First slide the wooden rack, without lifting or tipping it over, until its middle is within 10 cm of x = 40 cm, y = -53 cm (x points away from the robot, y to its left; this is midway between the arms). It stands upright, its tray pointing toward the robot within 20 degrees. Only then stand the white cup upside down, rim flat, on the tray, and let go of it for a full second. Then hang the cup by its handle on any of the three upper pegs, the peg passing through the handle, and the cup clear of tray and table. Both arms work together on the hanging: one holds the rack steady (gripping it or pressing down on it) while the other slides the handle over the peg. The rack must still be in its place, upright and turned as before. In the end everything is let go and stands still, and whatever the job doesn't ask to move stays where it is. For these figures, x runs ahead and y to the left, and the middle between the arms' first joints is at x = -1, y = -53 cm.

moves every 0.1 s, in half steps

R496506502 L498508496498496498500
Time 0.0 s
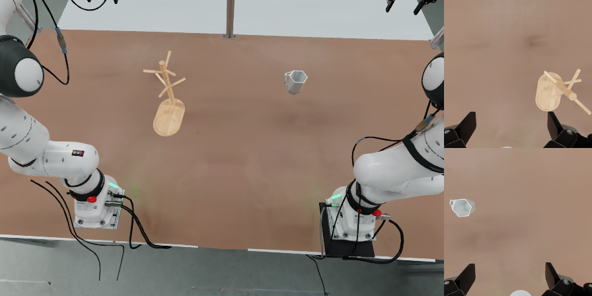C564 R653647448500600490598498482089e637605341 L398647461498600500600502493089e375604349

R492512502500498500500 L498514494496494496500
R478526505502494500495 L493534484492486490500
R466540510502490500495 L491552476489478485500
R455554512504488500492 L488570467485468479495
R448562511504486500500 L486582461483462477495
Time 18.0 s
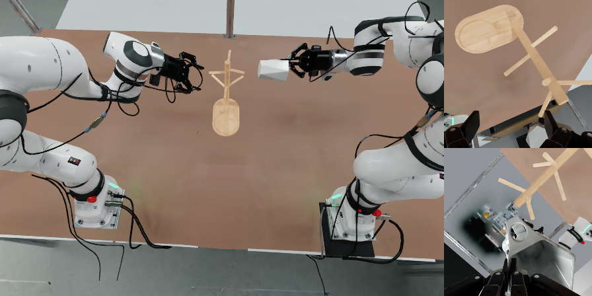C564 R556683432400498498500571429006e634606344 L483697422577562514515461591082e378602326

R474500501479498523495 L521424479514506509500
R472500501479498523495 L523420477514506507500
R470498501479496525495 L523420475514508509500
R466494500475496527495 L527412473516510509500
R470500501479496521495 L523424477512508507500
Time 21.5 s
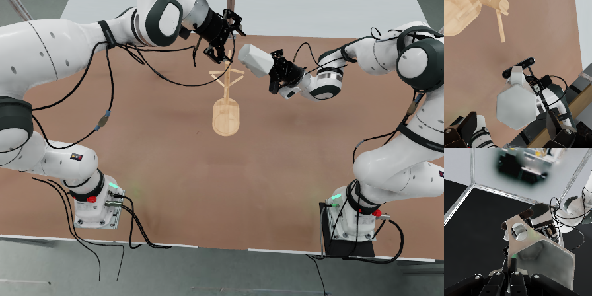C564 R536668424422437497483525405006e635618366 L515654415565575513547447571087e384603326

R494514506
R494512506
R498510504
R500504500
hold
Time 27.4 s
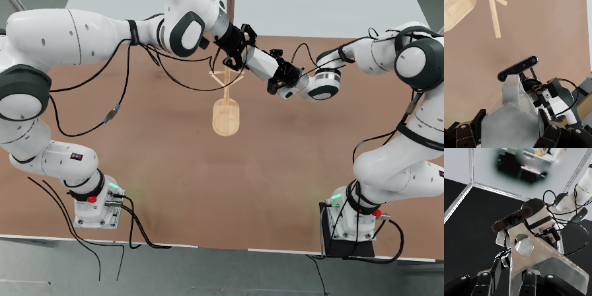C564 R535668423422437497483526405030e634619367 L528668418564576511548449571068e388605345

R504508508 L488494509
R502508506 L490496504
R500506504 L492498498
R500506502 L494498496
R498504500 L494500496
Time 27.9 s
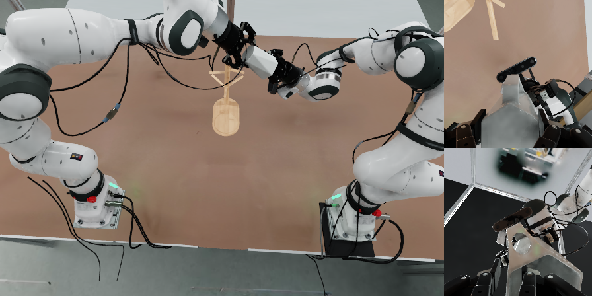C564 R535669424422437497482526405030e634619368 L528667419564576512548448571068e388605345

R508512502 L492498496
R518518501 L490496497
R540536504500498498500 L484498493
R560552505500498496500 L478502491502500506490
R556548499 L478506491502500506490
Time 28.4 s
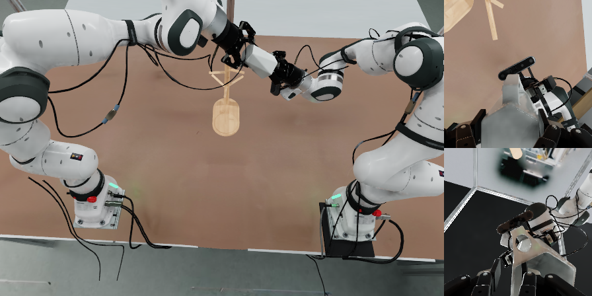C564 R539673426421439499482525405030e635620369 L527666419564575513548447570068e388604343

R564554503500494492508 L471514481502504510490
R568558505499492486508 L463522474503508512490
R574562506499490482507 L454530468505510514490
R560546507499492486500 L461526476503508512490
R559550513495490480500 L452536470505510516490
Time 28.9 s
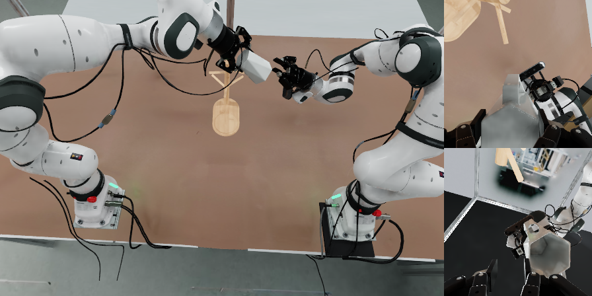C564 R551683428416445499484526405038e639622371 L522669415561578512554448566068e387604338

R555558515495486474500 L446544463507514520490
R561568519492484468500 L440554455507518524490
R551554517495486474500 L448546461507514520490
R545558522493488472508 L446548457507514520490
R535566520493488470508 L441554451509516522490
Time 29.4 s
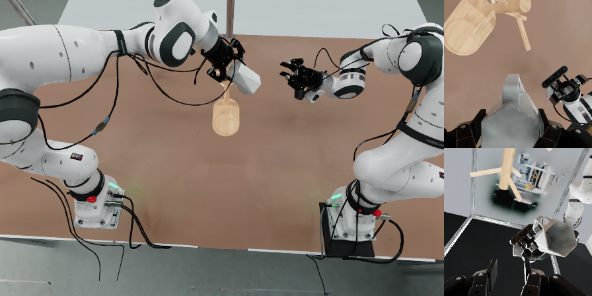C564 R560693432409459498492524403042e642622371 L514677409553584510565451558068e386603331

R533578520490486464508 L433562443509520524490
R527560515493488474500 L448548455507514520490
R509566518493488472505 L446550455507516520490
R491576518490488468500 L446554453509518522490
R477588521490488464500 L441562451509520524490
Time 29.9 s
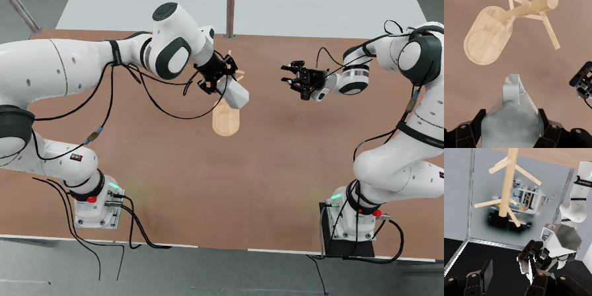C564 R562704436403475497498521402051e643623372 L506686401545589509576457548068e384603324

R463590522490488462500 L450570456511522525490
R455592520490488462500 L458574466511522527490
R451592520490488462500 L467578474513522529490
R463572516491490470500 L477562483511518523490
R465572518491490470508 L494568494509518522490
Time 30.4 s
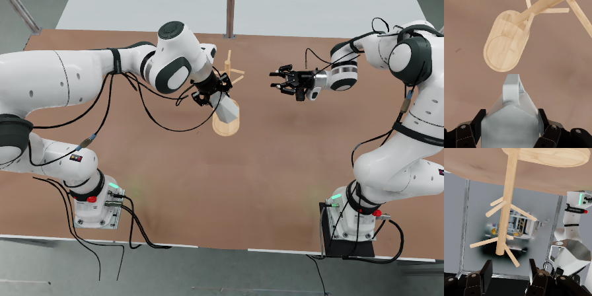C564 R552719439400495495504516401051e638625374 L499698395534594510587465536068e384603322

R465578520491492470508 L506578506511520523490
R461586524490492466508 L519592513509520524490
R469572520491492472500 L529580511505516518490
R465574520491492470500 L541582510501516514490
R465578524490492468500 L547580516501518514490
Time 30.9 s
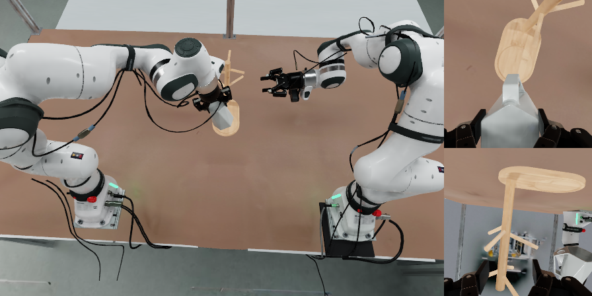C564 R544731443401511493508510401059e632628377 L497712397520597516595477523068e388604332

R461586528490494464500 L551584517503518516490
R469570524493494470500 L555568511499514510490
R463572524493494472505 L553572515497516510490
R459574524493496470505 L547576524499518514490
R453582526492496468505 L542584532503518520490
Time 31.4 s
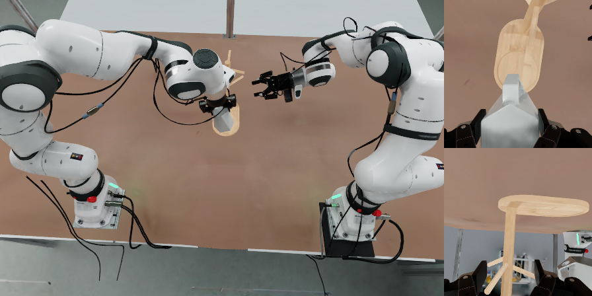C564 R536743446404528492510505401064e626631380 L500724401512598518598486511068e391607353

R465566522493496474500 L539568524501512514490
R463558520495496480500 L538572530503512514490
R463552520495498482500 L532576540505512514490
R465552520495498482500 L526578549507512516490
R473542517495498486500 L528566539505508512490
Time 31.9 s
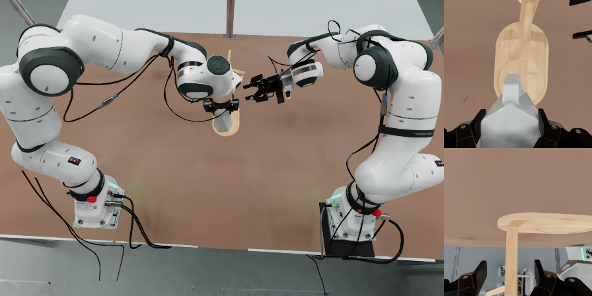C564 R527752447408537491510501401064e619636382 L501736408504598519600496501068e397614366

R479532513498498490500 L530562533504506508490
R487524513498498492500 L528556531504504506490
R493518512498498494500 L523552529504504506490
R495514512498498494500 L523548525504502506490
R495512512498498494500 L523542521504502504490
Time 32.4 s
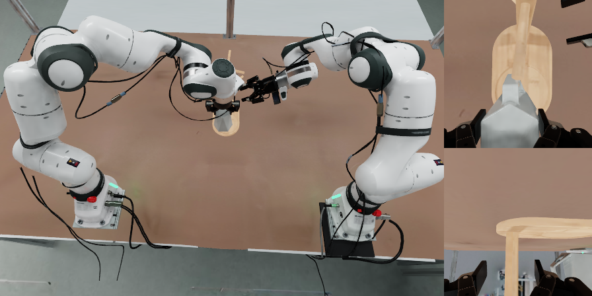C564 R523755447408539490511501401064e617638383 L502743412501598520600499498068e401619372

R497512512498498494500 L523538517504502504490
R499512512498498494500 L521536515
R500510510498500494500 L521534515
R502510510498500494500 L521536513
R504510510 L521536513
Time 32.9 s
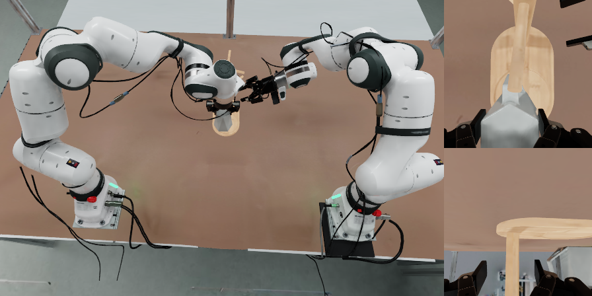C564 R523755447408539490511500401064e616639383 L502746414501598520600500498068e402621374

R504508510 L520532509
R502506508 L522526507
R500504506 L522522505
R500502504 L522520505
L520520505
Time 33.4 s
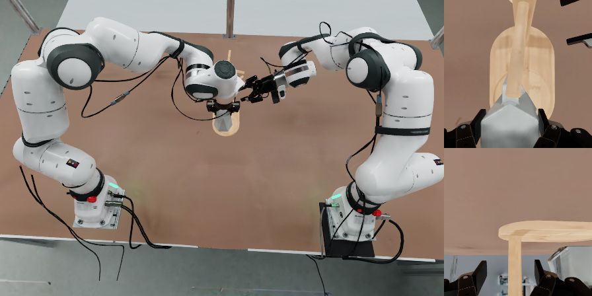C564 R523756449410541490511499401064e616639384 L502748415500598520600500497068e403623375

L520520505
R504498500 L518520503
R504498500 L512514501
L506508502
hold
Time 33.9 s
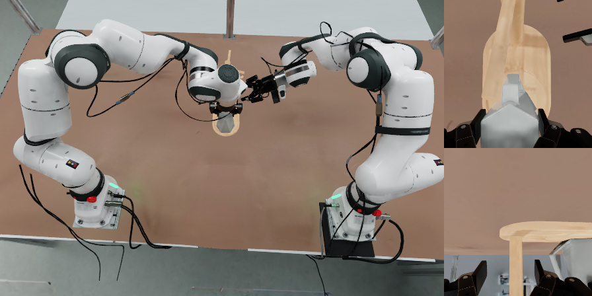C564 R523756449409541490511499401064e617640384 L505751415500598521600500497068e405625377

L498494504
R500500496 L496492502
L496494500
L494494498
L494496498
L494496498
L494496498
L494496498
L494496498
R490500495 L496494502
R480500491 L498494504502502500490
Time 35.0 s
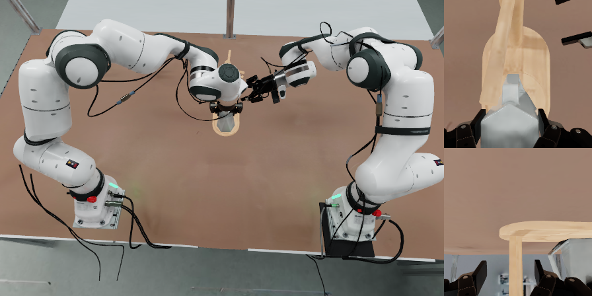C564 R522756449409541489511499401064e616640384 L505751416500598521600500498068e405626378

R453502486502502500493 L500498510504504500490
R435504483502502500493 L503500516506506500490
R441506489502504498493 L503502514504504500490
R438504497502506500492 L503506512
R442504507502508500492 L504510508
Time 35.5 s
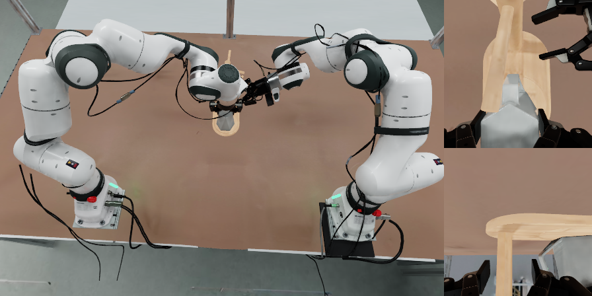C564 R514756444410541488513499401053e614640383 L505750418500597524600501496068e405626378

R445502513502508502492 L506512508502502498490
R459504516502508502500 L506512506
R461504518500508500500 L508512502
R465504518500508500500 L510512500
R465502518500508500500 L510512500
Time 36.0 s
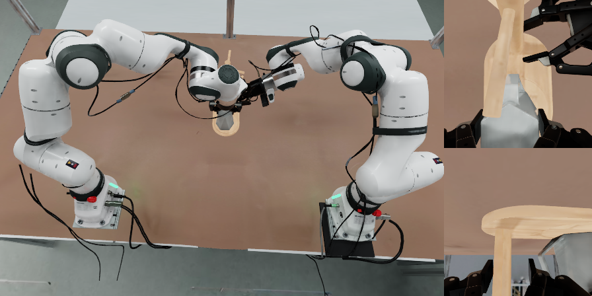C564 R509756443410541488513500401049e611641383 L505751418500597525600502495068e405626377

R465502516500508500500 L510512500
R465502516500508500500 L510512500
R465502516498508500500 L508512500
R465502516498508502500 L506512498
R471502515498508502500 L504510498
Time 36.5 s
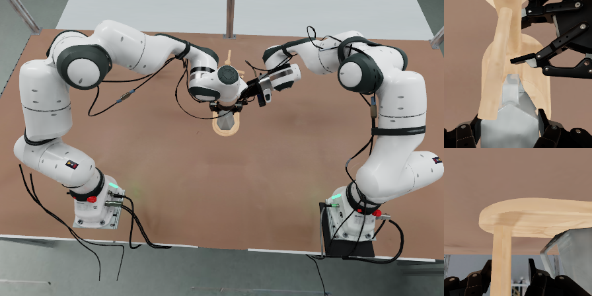C564 R505756443410541488513500401049e610642383 L505752418501597525600500495068e406626377

R477502517498508500500 L504508498498502500521
R481502517498508500500 L504506500498502500521
R485502517498508500500 L504504500498500500521
R485500517500508500500 L502504500498500500515
R485502515500508500500
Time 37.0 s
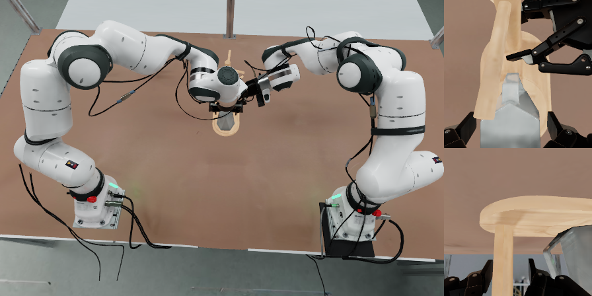C564 R504756444409541489512500401049e609643384 L505753418501597524600500495088e406626378

R487502513 L504498502
R490502508 L504496504
R496502506 L504496504
R502502504
R504500502
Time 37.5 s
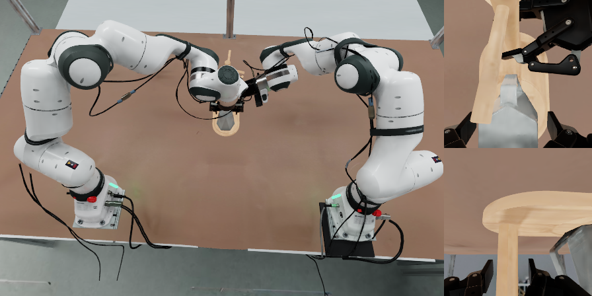C564 R502757445409541491509500400049e608644384 L506752419502597524600500495088e406627378

hold
hold
hold
hold
hold
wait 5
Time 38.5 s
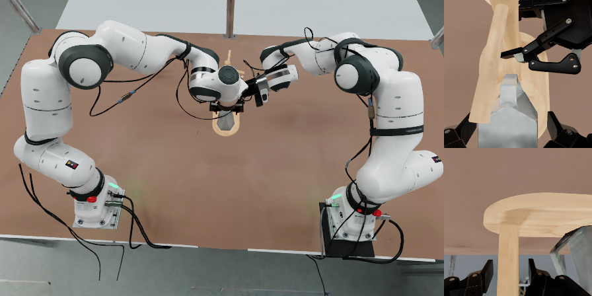C564 R502757445409541492509500400049e608644384 L506752418501597524600500495088e406627378

hold
L498502496
L498504494
L497508488498496500500
L497510484498494502500
L497512482498494502500
L499510482498492502500
R502498498500498500460 L501508486498492500460
R502498498500498500460 L501504490500492498460
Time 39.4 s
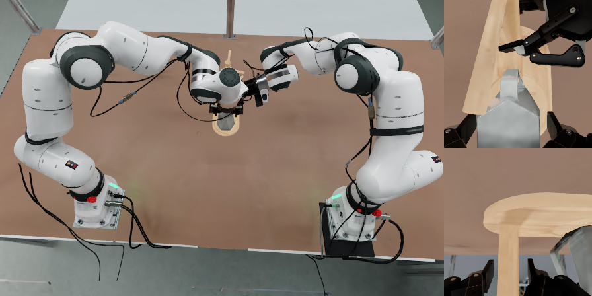C564 R502757445409541491509500400040e608644384 L506754417500597523600502495079e407627378

R502498498500498500460 L502502492500492498460
R502498500500500500468 L502502494500492498460
R502498498500498500475 L502502494500492498460
R502498498500498500475 L502500494500494498460
R502498498500498500475 L500502494
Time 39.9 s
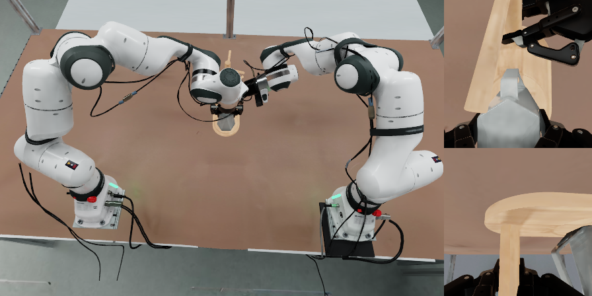C564 R502757445409541491509500400025e608644384 L506754416500597523600501498070e407627378

L500502496
hold
hold
hold
L496496498
L494492498
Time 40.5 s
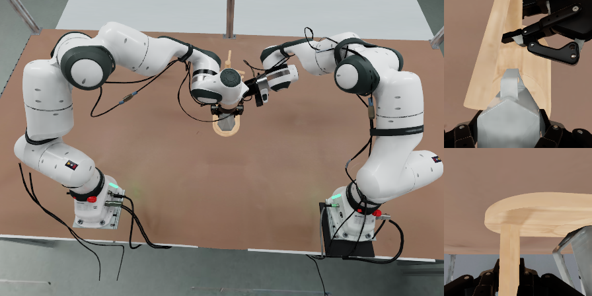C564 R502757445409541491510500400025e608644384 L506754416500597523600501499070e407627378

L486480495508500504490
L478470491514500505490
L459456486527498511490
L439442485539498516490
L423428492551498519490
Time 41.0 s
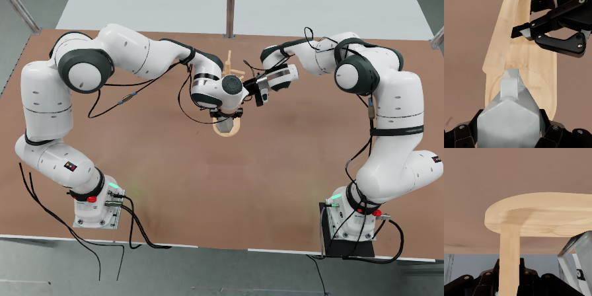C564 R502757445409541490511500401025e608644384 L503753412495595530600505502070e408625373

L416416498557498521490
L410412504561498521490
L410410510561498519490
L411412514561500519490
L413414516561500519490
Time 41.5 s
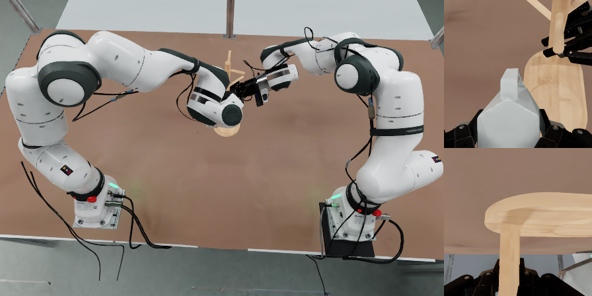C564 R502757445409541490511500401025e608644384 L490742410481580557598516509070e407617360

L421414522559500519490
L429412526559500519490
L446408535559502519490
L458402542559502519490
L472400549559502519490
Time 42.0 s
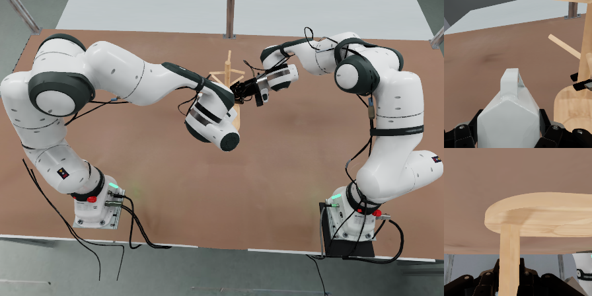C564 R502757445409541490510500401025e608644384 L478730412470554578595525520070e408614353

L483398553559502519490
L493402554557502519490
L501414552553500517490
L510440542539502512490
L522456541533502510490
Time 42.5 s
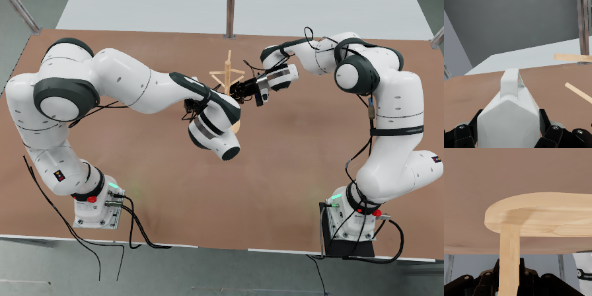C564 R502757445409541490510500401025e608643384 L474715419464526590592528529070e412616352

L530464543529502511490
L530466541526502509490
L536478534520502507490
L537484528516502503490
L539488526514502503490
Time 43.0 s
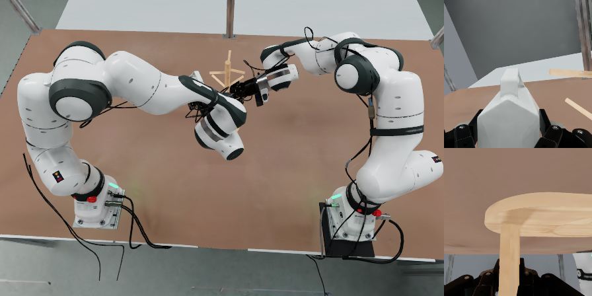C564 R502757445409541491510500401025e608643384 L476712423462515591590528533070e416620354

L539488524512504503490
L533488520512504503490
L531488520510504503490
L531490518510504501490
L531488518508504502490
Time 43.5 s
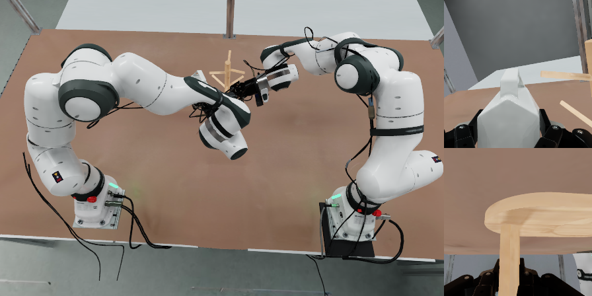C564 R502757445409541491510500401025e608643384 L479713425462514591590528534070e419622355

L527488517508504502490
L523486515508504504490
L519484515508504504490
L519484513508504504490
L519484513508504504490
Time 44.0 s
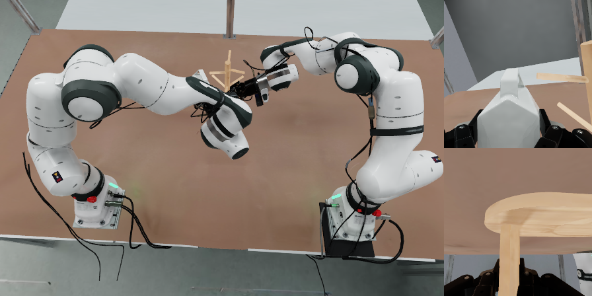C564 R502757445409541491510500401025e608643384 L481712426462512592590527534070e420623356

L515488511506504504490
L510494507
L506498504
hold
hold
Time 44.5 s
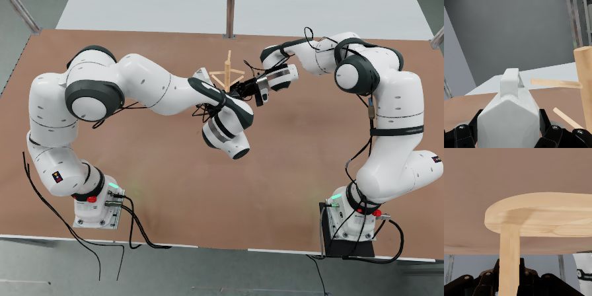C564 R502757445409541491510500401025e608643384 L482712427463509592590527533070e421624356

hold
hold
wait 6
L500498500
L504498500498500500490
L512500499496500502490
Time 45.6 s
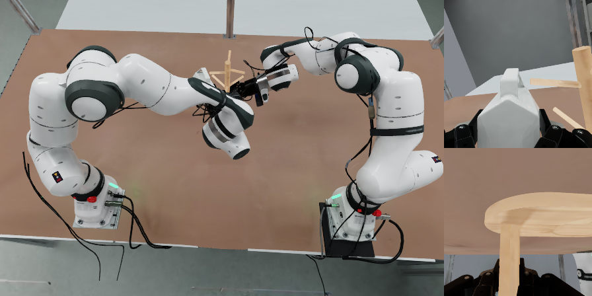C564 R502757445409541491510500401025e608643384 L483711427463510592590528533070e421625356

L522500501494498502490
L532506506494498502490
L541516510
L545526514
L545532514
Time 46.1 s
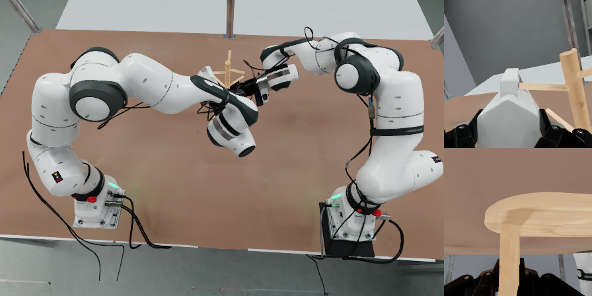C564 R502757445409541491510500401025e608643384 L488711428463512592590530532070e423626357

L539530512
L533526510
L528522509
L526518507
L524516507
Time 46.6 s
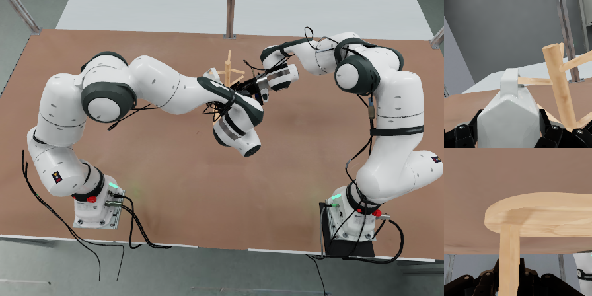C564 R502757445409541491510500401025e608643384 L493715430463513592590530532070e427631359

L520512507
L518512507
L518512507
L514510505
L512508503
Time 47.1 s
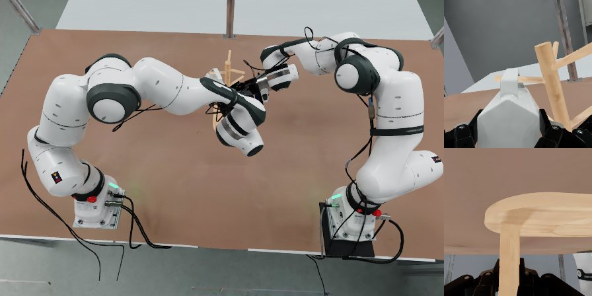C564 R502757445409541491510500401025e608643384 L495716430463513592590530532070e428633359

L510506501
L508504502
L506504502
L506504502
L506504502
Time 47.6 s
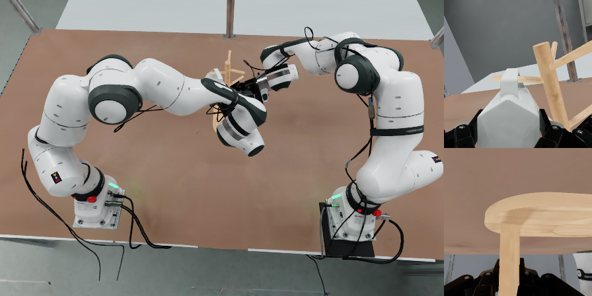C564 R502757445409541491510500401025e608643384 L495716430462512592590530533070e429634359

L504504502
hold
hold
hold
hold
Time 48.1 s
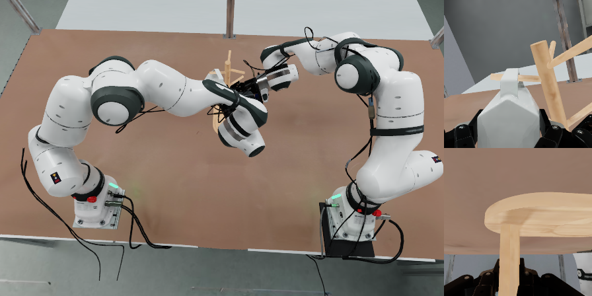C564 R502757445409541491510500401025e608643384 L496717431462511592589530533070e430635359

hold
hold
L498500498500500500519
L498500500500500500519
L498500500500500500519
L498500498500500500513
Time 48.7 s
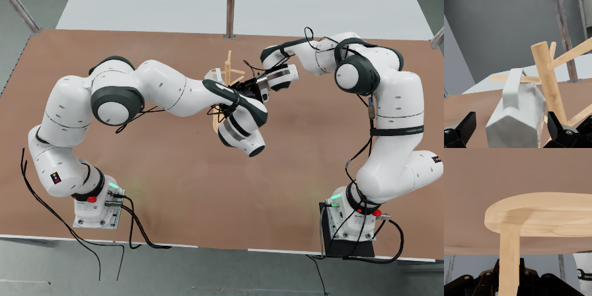C564 R502757445409541491510500401025e608643384 L496717431462511592589530533089e430635359

hold
hold
hold
hold
hold
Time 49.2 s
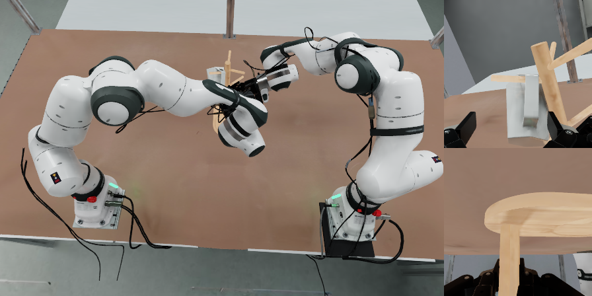C564 R502757445409541491510500400025e608643384 L496717431462511592589530533089e430635359

hold
hold
R498500500500500500535
R498500500500500500535
R500500500500500500535 L503500490
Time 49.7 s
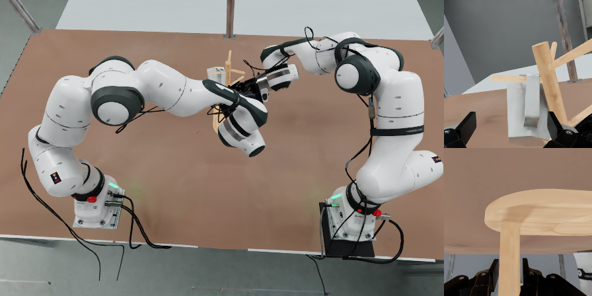C564 R502756445409541491510500400040e608643383 L496717431462511592589530533089e430635359

R502504500500500500526 L505498482
R520510501498500500515 L514496463
R536514500 L519494447
R564510503498500500512 L525484433
R586504504500498500512 L526476423
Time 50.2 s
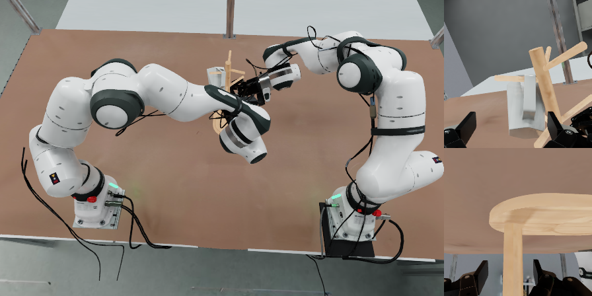C564 R506756447409540492508499400067e610642383 L500714423465509593590530531089e431635356

R576500500500498500511 L517482441496496498500
R582482496500496498517 L515466447494494498500
R586466492500494498516 L512448451494492498500
R580448488502492496515 L508430458494492498500
R576438488502492496500 L508418460494492498500
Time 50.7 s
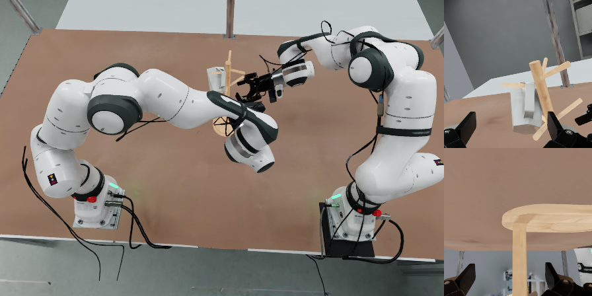C564 R520750449408539494507500400089e616637382 L504706413465508593590530531089e432634352

R557444485500494496500 L502430470494494498500
R541456482498494496500 L497446478492494498500
R525480479496494494500 L491470486492494498500
R515496479496492494500 L488488493494494500500
R511508483496492494500 L488498497494494500500
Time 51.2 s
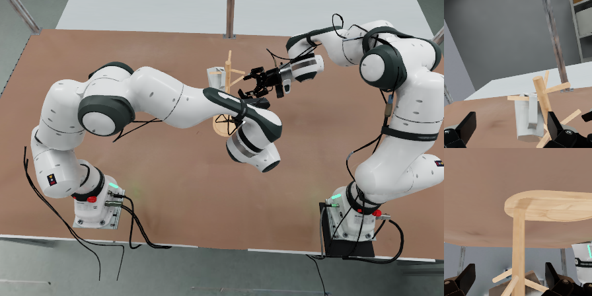C564 R525742449408539495507502400089e620630377 L506697410465509593590530531089e430631350

R509512486496492496500 L488502497494494500500
R507512490494494496500 L488502497494494500500
R507510490496494496500 L490502497494494500500
R506508494496496496500 L492500496496496498500
R504506498 L496498498
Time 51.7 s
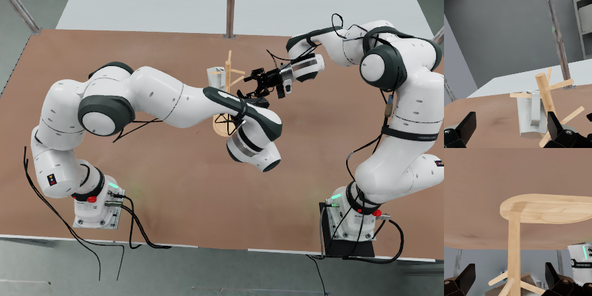C564 R526743447409541492509500400089e620630377 L505698410463511592589531533089e430630350

L498496500
hold
R496502502
R496502502
R496502502
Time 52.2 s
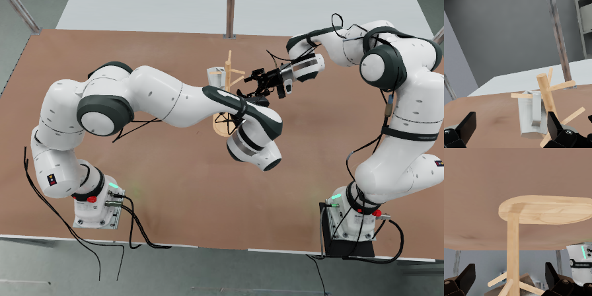C564 R527743447409541491510499400089e620630377 L504697410462511592589530533089e430630349

R496502502
R496502502
R498500504
R498500504
R498500506
R498500506
R498500504
R498500504
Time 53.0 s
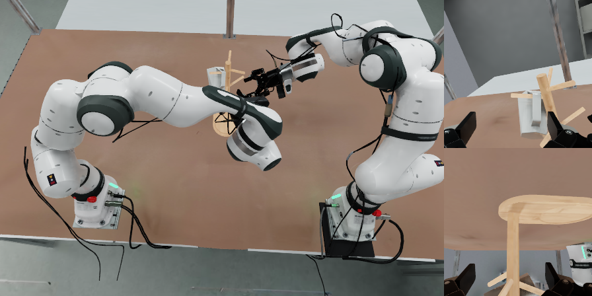C564 R526743447409541491510499400089e620630377 L504698410462512592589530533089e430630349

hold
hold
hold
hold
hold
